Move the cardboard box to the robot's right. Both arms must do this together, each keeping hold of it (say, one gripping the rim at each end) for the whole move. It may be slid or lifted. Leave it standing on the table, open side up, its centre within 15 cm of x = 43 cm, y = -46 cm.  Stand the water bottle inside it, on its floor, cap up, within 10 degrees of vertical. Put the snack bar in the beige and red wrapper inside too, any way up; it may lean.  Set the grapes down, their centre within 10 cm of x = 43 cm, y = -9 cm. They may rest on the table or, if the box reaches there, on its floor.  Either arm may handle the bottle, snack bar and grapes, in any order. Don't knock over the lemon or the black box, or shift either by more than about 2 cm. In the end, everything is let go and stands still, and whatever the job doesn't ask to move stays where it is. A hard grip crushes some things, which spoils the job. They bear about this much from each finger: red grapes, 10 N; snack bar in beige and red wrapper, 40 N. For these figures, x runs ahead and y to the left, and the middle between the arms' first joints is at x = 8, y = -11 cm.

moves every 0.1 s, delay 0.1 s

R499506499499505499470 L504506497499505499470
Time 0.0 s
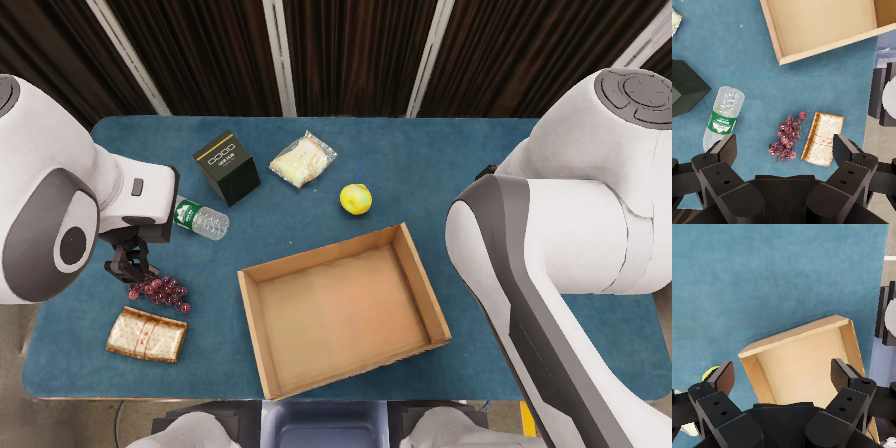C569 R551646298498600502501502400085e552564177 L427646294500600499501499400085e427563176

R498513499499510499470 L508513494498510497470
R497521498498514498473 L512520491497514495473
R496524499498516498482 L513523491497516495482
R496524498498517497491 L514524490497516495491
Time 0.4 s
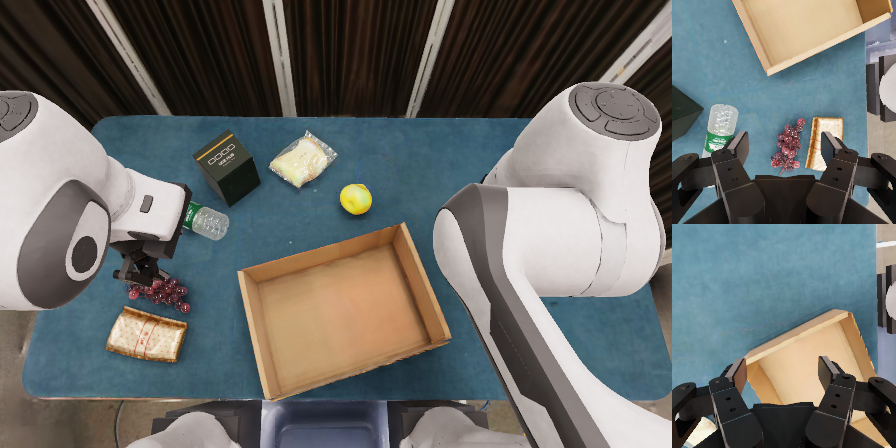C569 R550652297500600500484500401059e550563179 L431652291503600496484496401060e425563176

R495523499498517497500 L515523490497517495500
R496523498498517497500 L514523490496517495500
R496523499498517498500 L514523491496516495500
R496524499498517498500 L514523491497517495500
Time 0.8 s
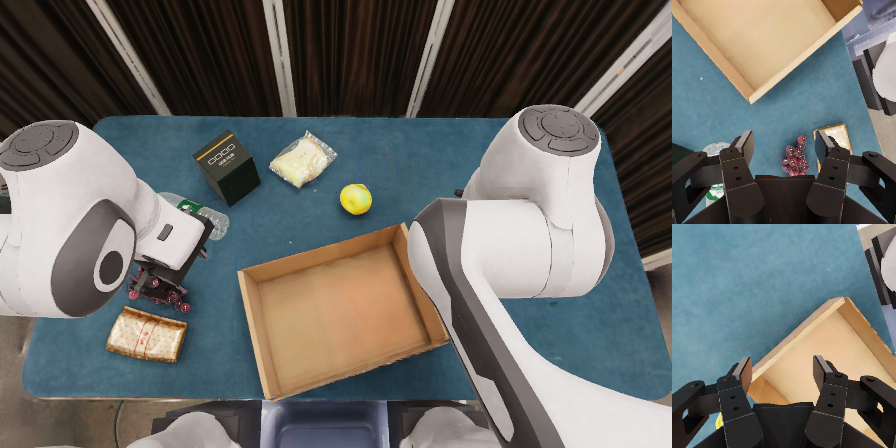C569 R548661295504600496459498409055e547561184 L437662287508599489459493409055e421562179

R496524498498517497500 L514523490497517494500
R496524499498517497500 L514523489496516494500
R496523499498518498500 L514523491496516495500
R496523499498518498500 L514523491497517495500
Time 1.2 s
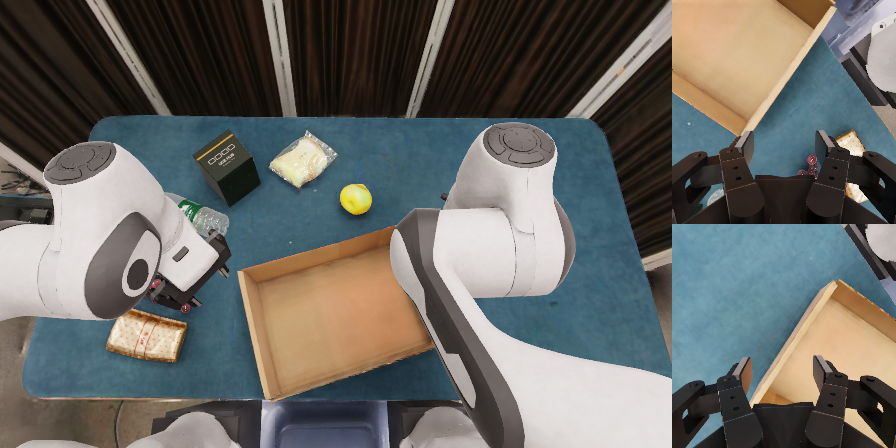C569 R547671294506599491437497423055e544559191 L442671282511598481436493423055e418560185

R496524499498517497500 L515523490497517495500
R495524498498517497500 L514523490497516495500
R496524498498517498500 L514523491496516495500
R497521499498515498500 L513521492496515495500
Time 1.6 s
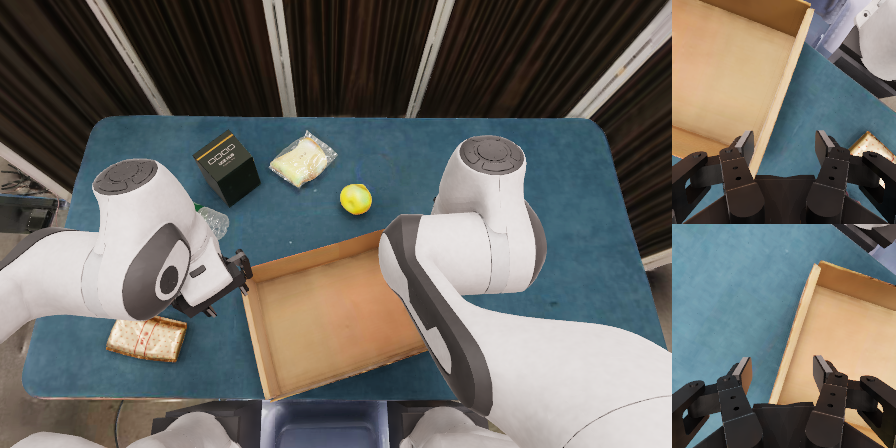C569 R545681293507599486418498442055e543557199 L448681277512596474418494443055e418558194

R497518499498513498500 L511518493497513496500
R497514500499510498500 L509514495498510497500
R498507501500505499500 L505507497499505498500
R499506500500505500500 L504506498499504498500
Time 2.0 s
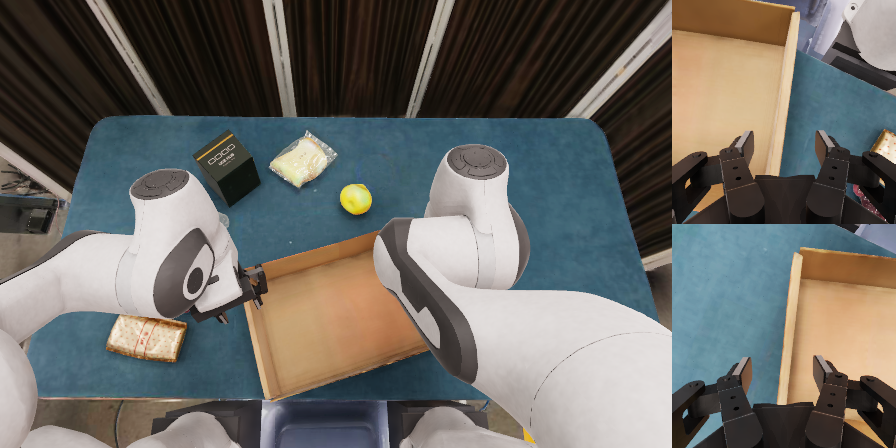C569 R544688292507598483410499457055e543556206 L452687274511594468410496458055e419556202

R499507499499506499500 L504506497499505498500
R499509500499505499500 L505508496499505498500
R499508501499504499500 L504508498499504498500
R500506501500504500500 L504506498499504498500
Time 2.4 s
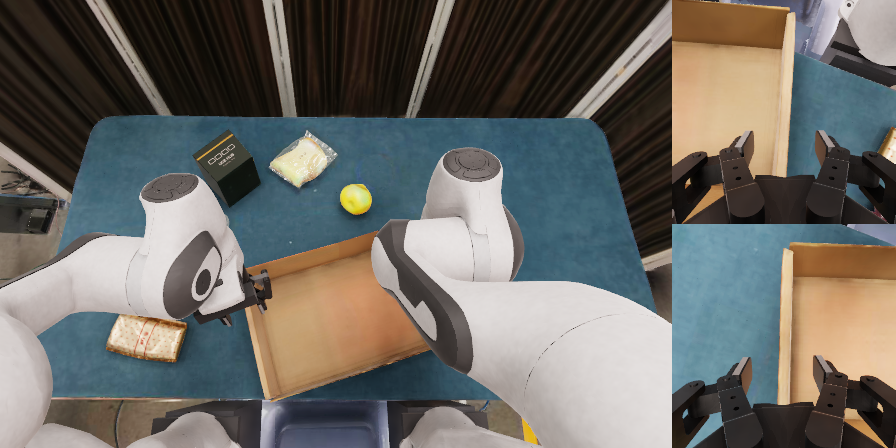C569 R543691292507598481407499464055e543556210 L454690273511593466406498465055e420556206

R500506500500504499500 L504506498499504499500
R499506500500505499500 L505506498499504499500
R499505500499503500500 L503504499499503499500
R501502501 L501502500
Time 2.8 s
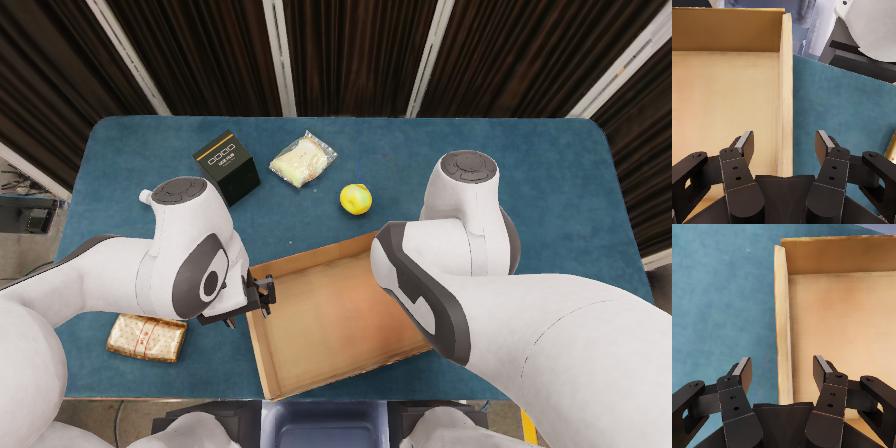C569 R543693292506598480405500470055e543556212 L455693272510593464404499470055e421555208

hold
hold
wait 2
R499502499500500500490 L500503501500500499490
R498504498500500500490 L499505501500500499490
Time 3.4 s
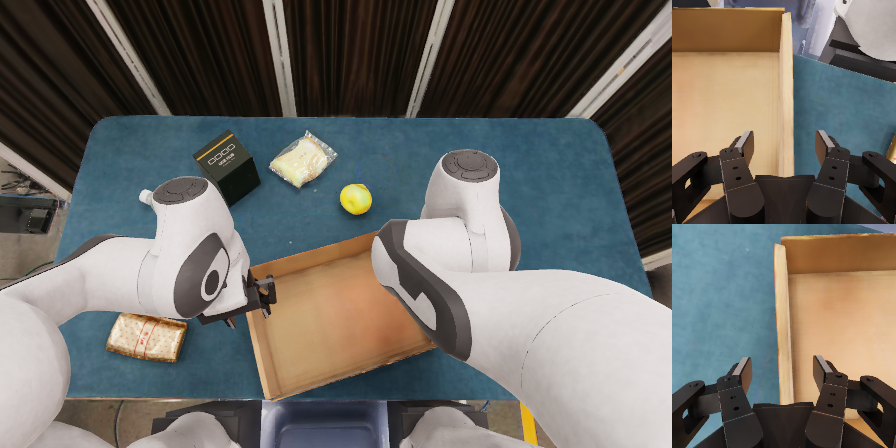C569 R543693292506598480405500470053e543556213 L455693272510593464404499471054e421555209

R498507498500500500493 L499507501500500500492
R498508500 L499508501
R498507500 L500506501
R499507500 L500507501
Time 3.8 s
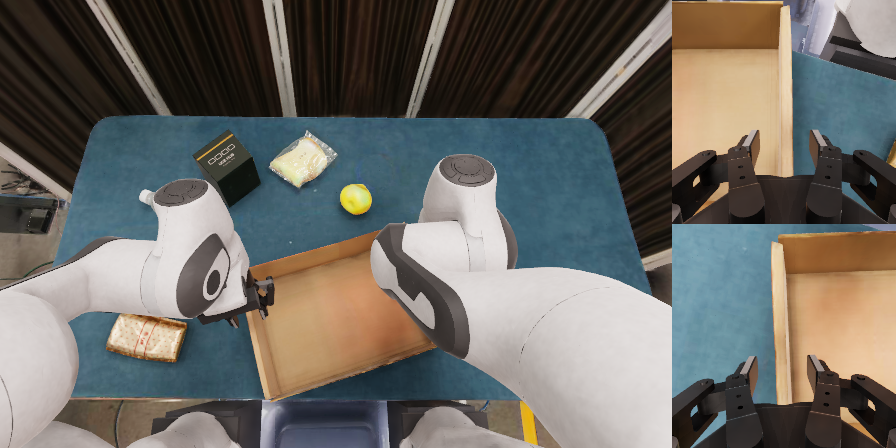C569 R543695291506598480405499470045e543556214 L455695272511593464404499471045e422555211

R500507500500499499500 L501507501
R500507500 L501507500
R500507501 L500506500
R501507501 L500506500
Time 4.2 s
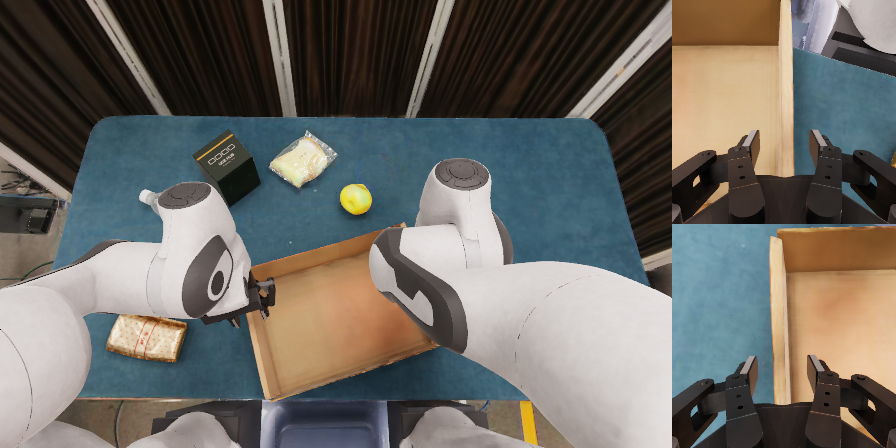C569 R542698291506598480405500469045e544556217 L455698272510593464404499471045e424555214

R501506501 L500506501
R500507500 L501507500
R500507500 L501507500
R500507500 L500506500
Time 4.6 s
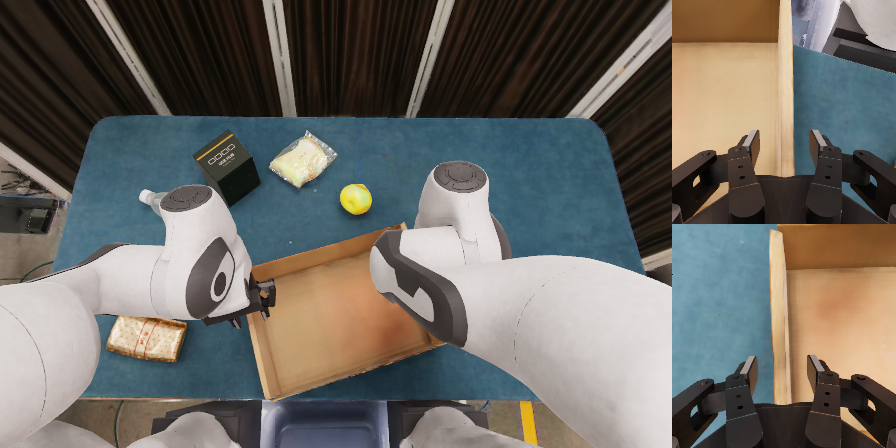C569 R542700291506598480405500469045e545556220 L454700272510593464404499471045e425555216

R501507501 L500507501
R500507501 L500507501
R500507500 L501507500
R500507500 L501507500
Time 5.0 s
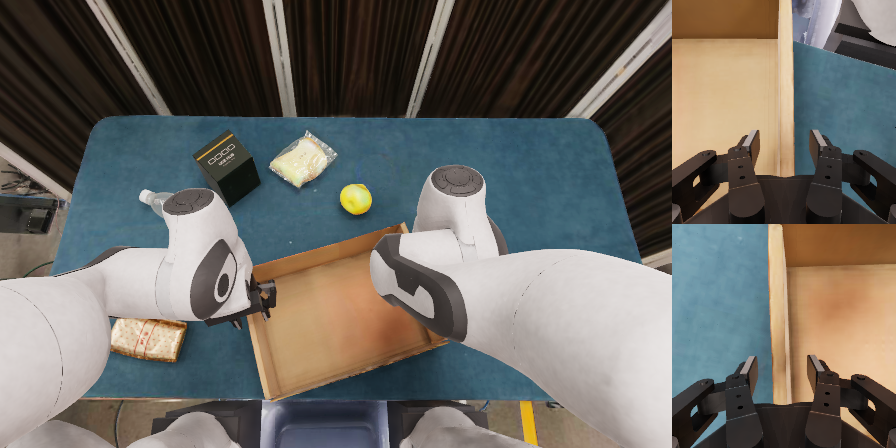C569 R542703291506598480405500469045e546556223 L454703272510593464404499471045e426556219

R501507501 L501507501
R501506501 L500506501
R500507501 L500506501
R500507501 L501506501
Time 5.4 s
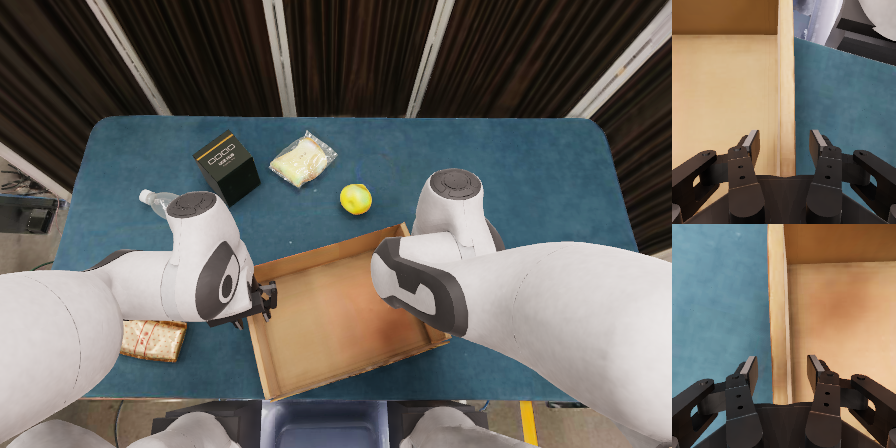C569 R542705291506598480405500469045e546556226 L454705272510593464404499471045e428556222

R500506500 L501506500
R500503500 L500504500
hold
hold
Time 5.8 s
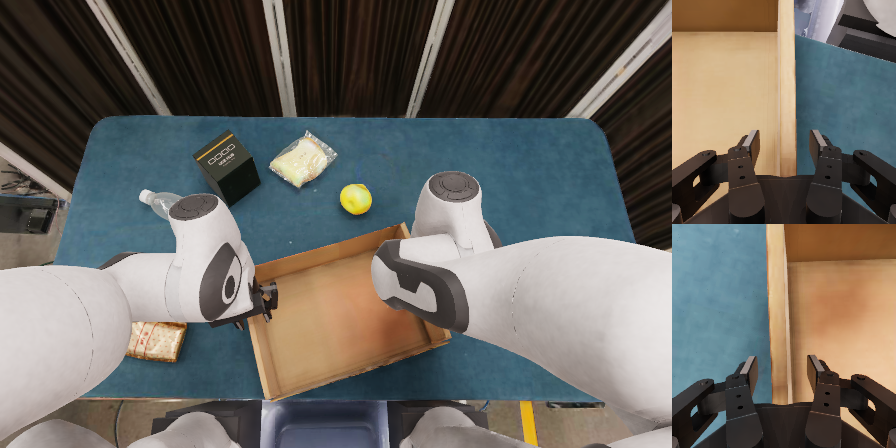C569 R542707291506598480405500469045e547557228 L454707272510593464404499471045e429556224

hold
hold
R500500500501500500460 L501500501500500499460
R501500500501500500460 L501500500500500499460
R501500500500500500460 L500500500500500500460
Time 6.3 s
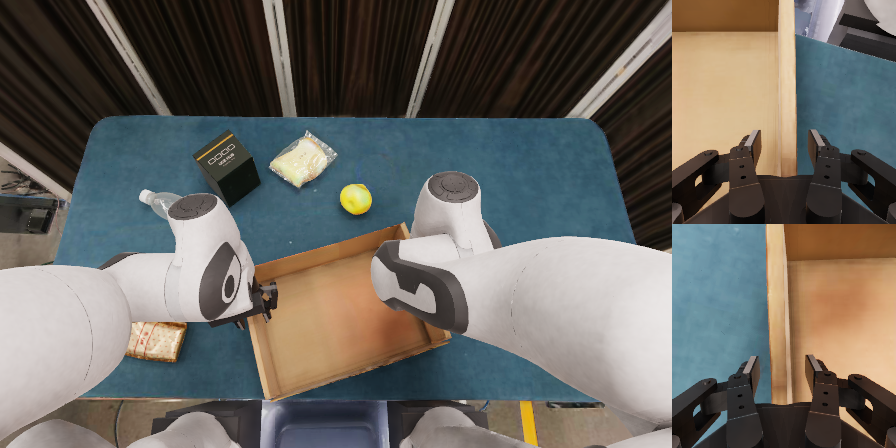C569 R542707291506598480405500469037e547557228 L455707272511593464404500471038e429556224

R500500500500500500467 L500500500500500500466
R500500501500500500477 L500500500500500500475
R500501500500500500485 L500500500500500500484
R499501500500501500487 L500500500500500501487
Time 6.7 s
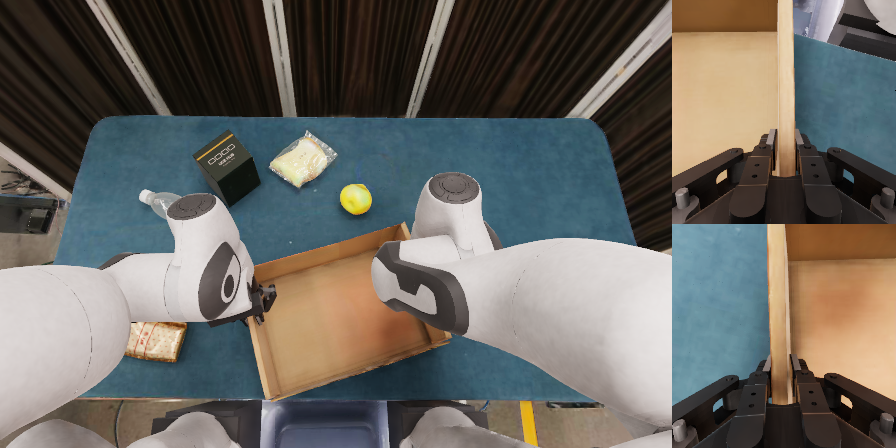C569 R542707291506598480405500469013e547557228 L455707272511593464404500471014e429556224

R499501500500500500487 L500500500500500501487
R499500500500500500487 L500500500500500501487
hold
hold
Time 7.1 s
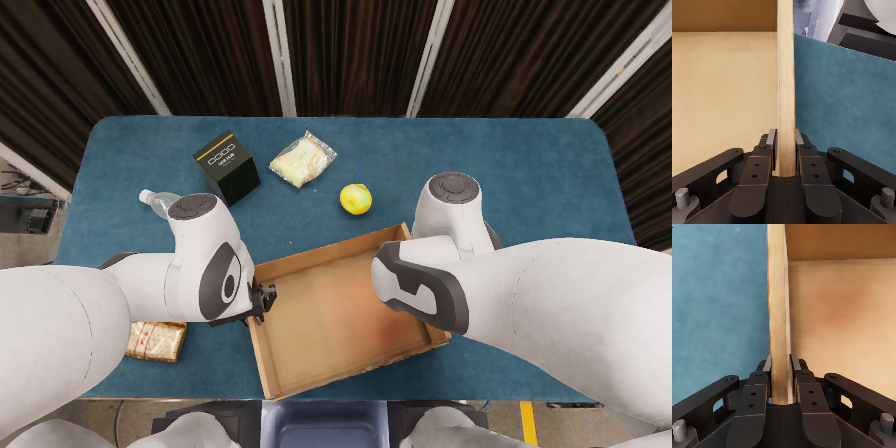C569 R542707291506598480405500469013e547557228 L454707272511593464404500471014e429556224

hold
hold
R504498502 L505498502
R509495503 L510495504
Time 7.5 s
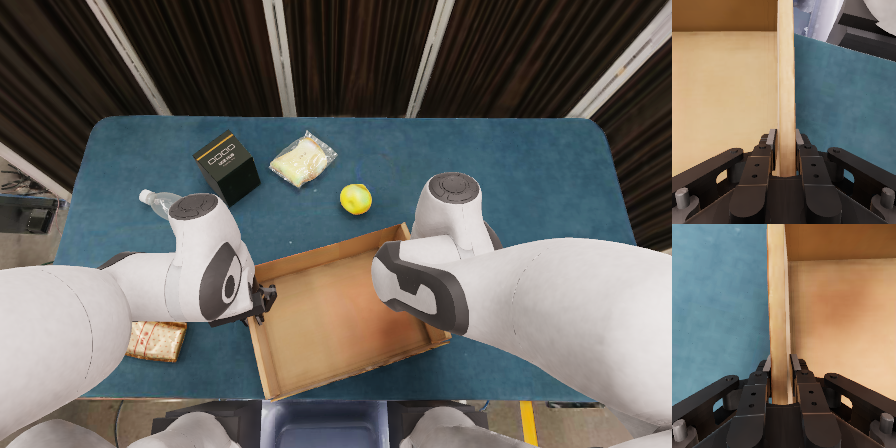C569 R543707291506598480405500469013e547557227 L455707272510593464404500471014e429556224

R521492506500501500490 L521492510500501499490
R529490508500502499490 L529491513
R534491509 L533493515499501499490
R533494509499501500490 L533495514499502500490
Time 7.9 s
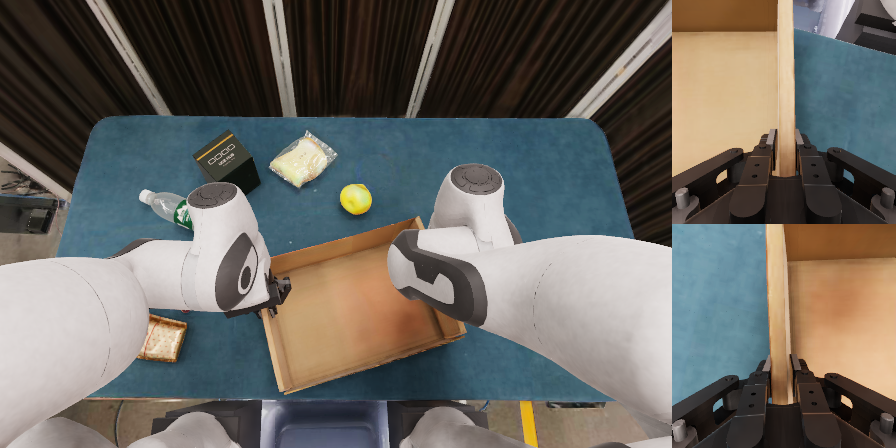C569 R550705294506598481404500471013e548556227 L461704276510593464404500472014e430556225

R531496509 L531496514
R531496510500501500490 L531497514
R531496509 L531498514500501499490
R532497508500502500490 L532498514
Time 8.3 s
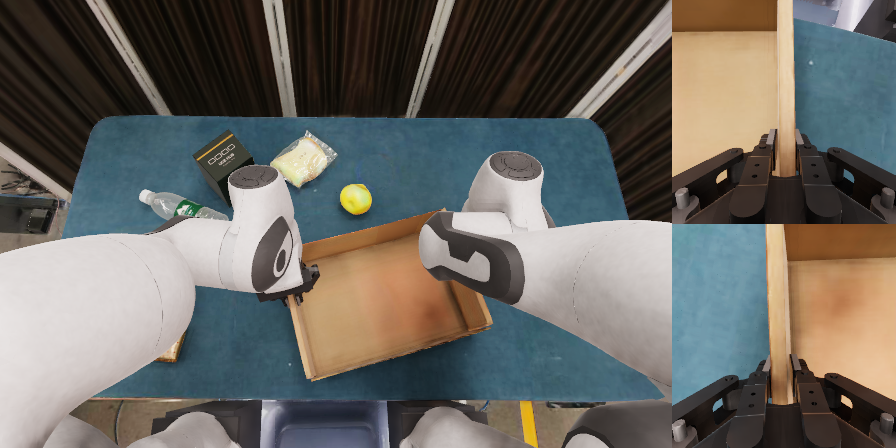C569 R565703298506598480404500473013e552557230 L476703283509593464403499475014e437558231

R532498509 L532499514499502499490
R532498510499501500490 L532499515
R531499510500501500490 L531500515499501500490
R531499509 L531500514500501500490
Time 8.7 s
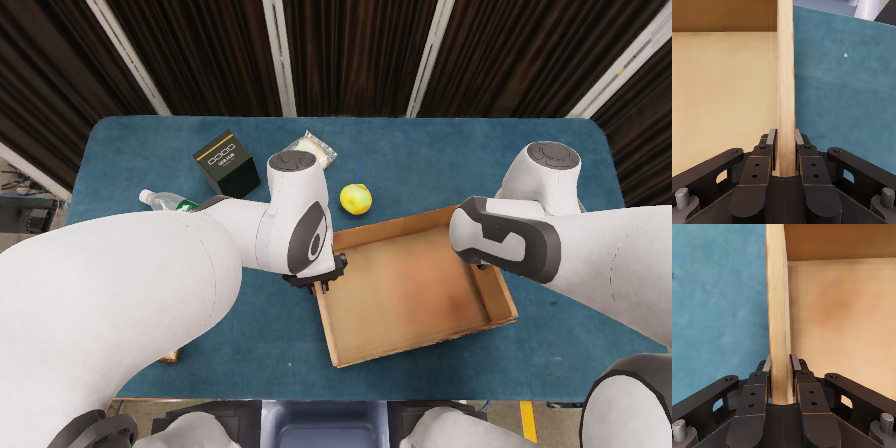C569 R578703302505598480403500475013e557558233 L489702289508593463403500477014e443561237

R531500508500501500490 L532502514
R531501510500501500490 L531502515500502500490
R530502509499502500490 L530503515
R527502508 L527503513499502500490
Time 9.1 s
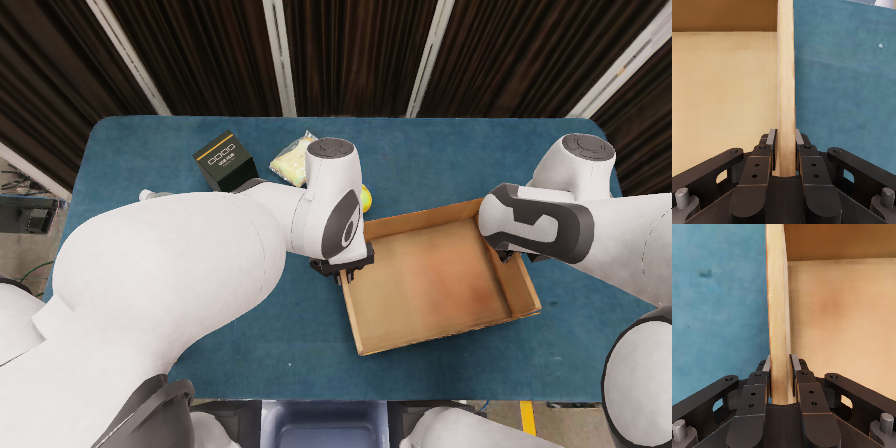C569 R591704306505598480403500478013e562560238 L502703294507593463402500479014e449565242

R518501505 L518502509
R513501504 L514502508
R511501504 L512502507
R513501504500501500490 L514503507
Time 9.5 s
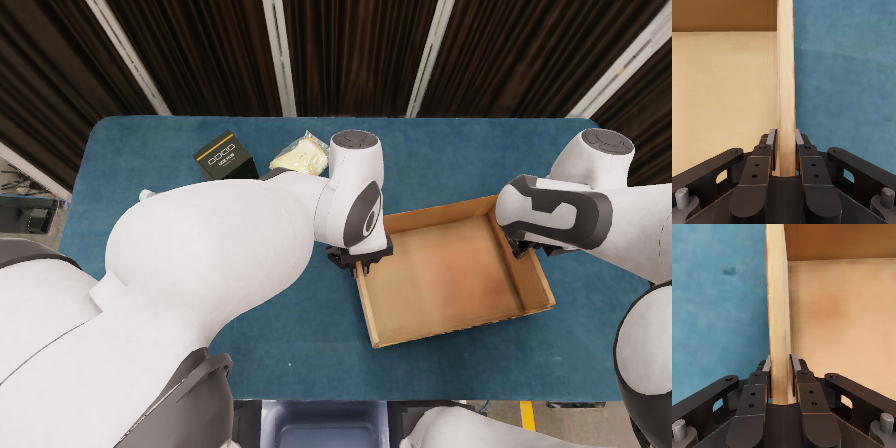C569 R599705309505598479402500479013e566562242 L509705298507592463402499481014e454569247

R510501502 L511502505
R506500501 L507502504500501499490
R505500501 L506501504
R506501502 L507502504
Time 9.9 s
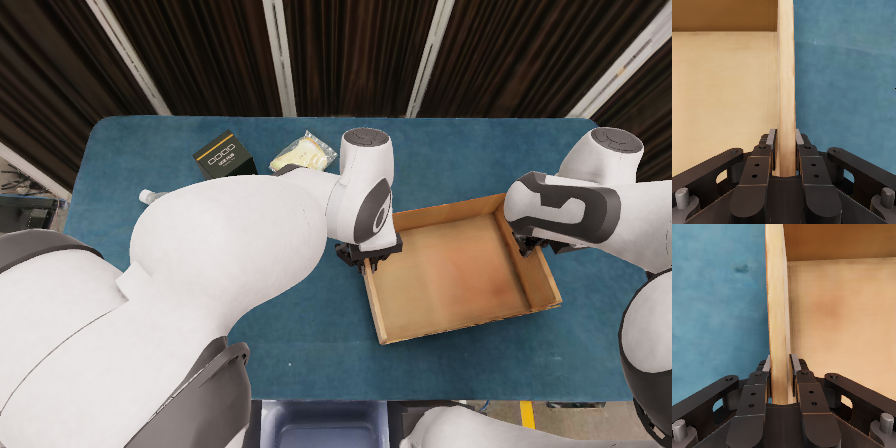C569 R603706310504598479402500480013e568563244 L513706300507592463402499481014e456571249

R506501502 L507502504
R505501501 L506502504
R504502500 L505502503
R503502500 L504502502
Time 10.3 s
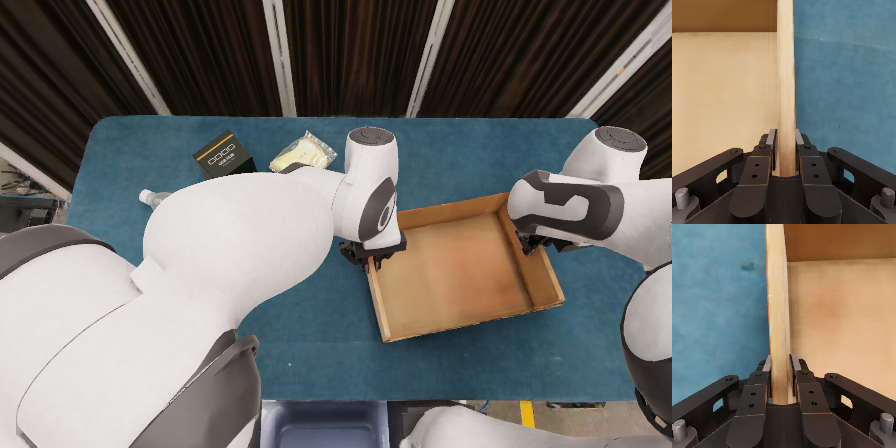C569 R605707311504598479402500480013e569564245 L515707301507592462402500482014e457572250

R502502500 L503501502
R502502499 L502501502
R501502499 L502501502
R501502499 L502501502
R501502499 L502501502
R502502499 L502501502
R501502499 L502501502
R501502499501500500529 L502501502500500500529
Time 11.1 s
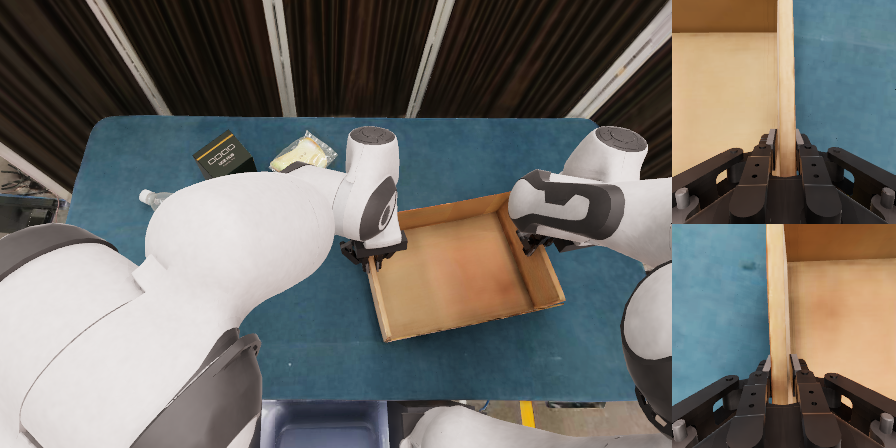C569 R605707311504598479402500480013e569564245 L516707301507592462402500482014e457572250

R501502499501500500529 L502501502500500500529
R501502499501500500529 L502501502500500500528
R502499499500500500520 L499500502501501499520
R503497500500500500511 L498499502501501499512
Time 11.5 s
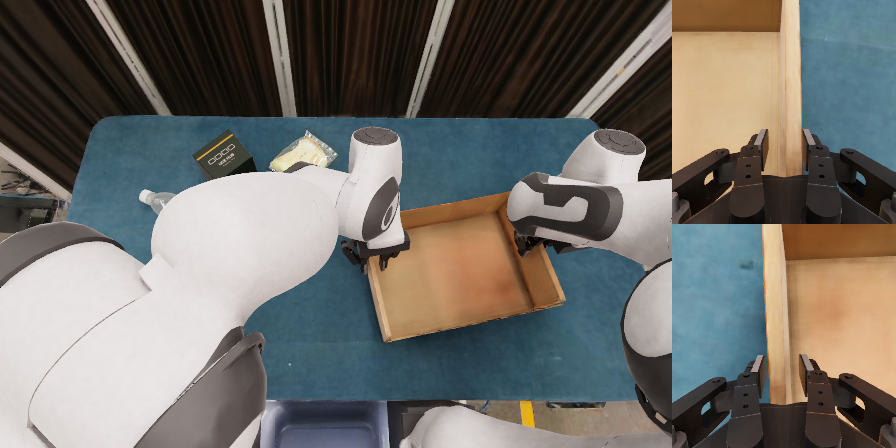C569 R605708311504598480402500480035e570564245 L517707301507592462402499481034e458573251

R501498499
hold
hold
hold
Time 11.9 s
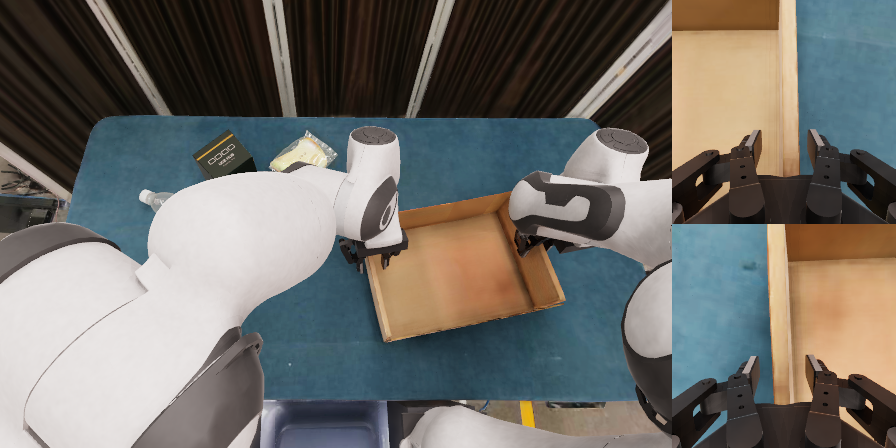C569 R605707310504598480402500480042e569563245 L516707301507593463402500482042e457572250

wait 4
R501488500 L500491500
R502476500 L500481500
R507461499500500500540 L499469499
R511457498499500500540 L497466499
R518459497499500500540 L495467500500500501540
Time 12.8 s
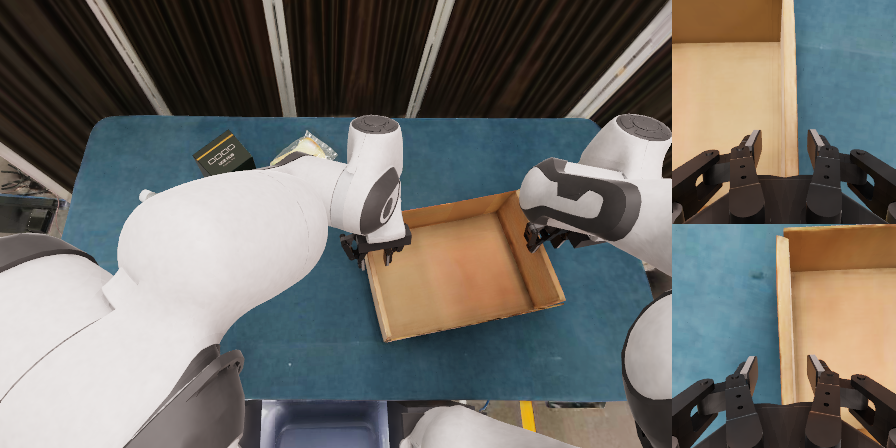C569 R607696310505598480402501480049e566561239 L516698301507593463402501482042e455569247

R522462497500500500532 L493467501500500501540
R527467496500500501523 L491467501499500501540
R530469494499500501515 L489467500500500501532
R523480497499500500506 L493482500500500501524
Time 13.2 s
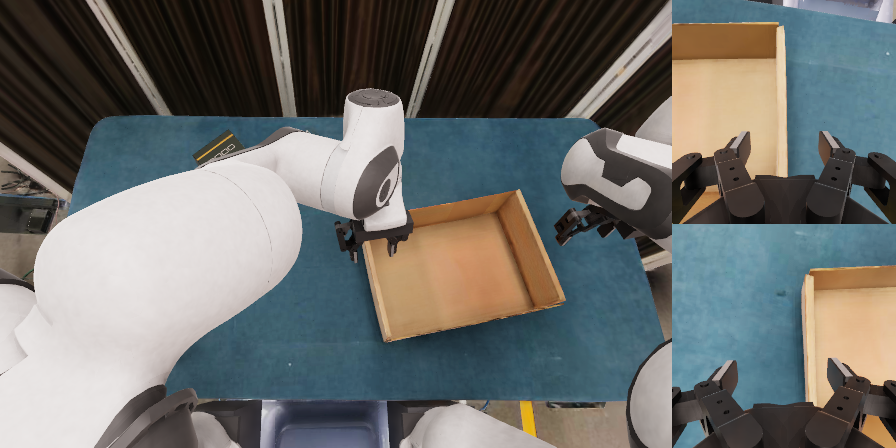C569 R617680309504598480402500480082e563558232 L514684301507592463402500482066e449564241

R512490499 L497497500500500500515
R503498500 L500506500500500500507
R505497499 L501503501
R508495499
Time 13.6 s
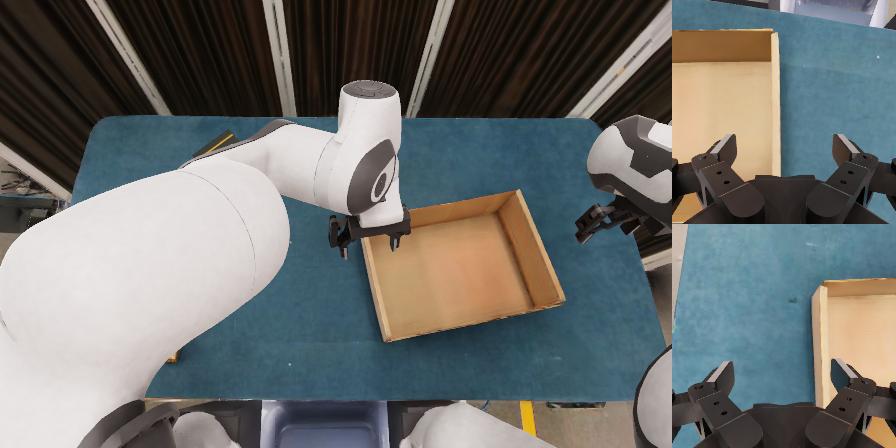C569 R622676308504598480402500480085e563558231 L512681301507593463402500482085e448563239

R508495499
R507495499
R504497499
R503499499
